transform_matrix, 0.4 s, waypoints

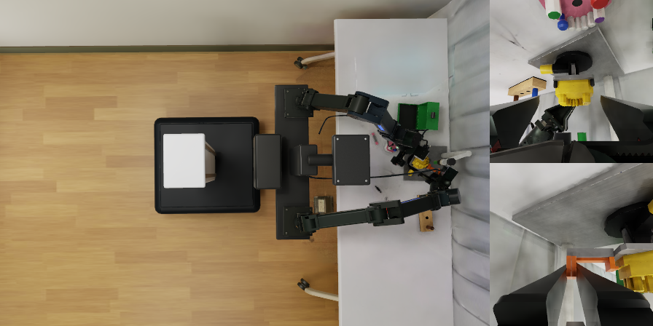R 588 -39 77, 36 61 -71, -86 50 0, 10. L 467 35 103, 62 -41 -67, 57 82 2, 84. Camera -266 -50 1983, 2 2 -100, 100 1 2
right matrix: -0.359 -0.863 0.355 0.588 -0.613 0.505 0.607 -0.039 -0.704 0.000 -0.710 0.077; gripper: 0.010
left matrix: -0.541 0.568 0.620 0.467 0.392 0.823 -0.411 0.035 -0.744 0.021 -0.668 0.103; gripper: 0.084

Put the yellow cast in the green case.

right matrix: -0.361 -0.862 0.355 0.588 -0.612 0.506 0.608 -0.039 -0.704 0.002 -0.710 0.077; gripper: 0.000
left matrix: -0.532 0.515 0.672 0.482 0.317 0.857 -0.406 0.029 -0.785 -0.002 -0.619 0.106
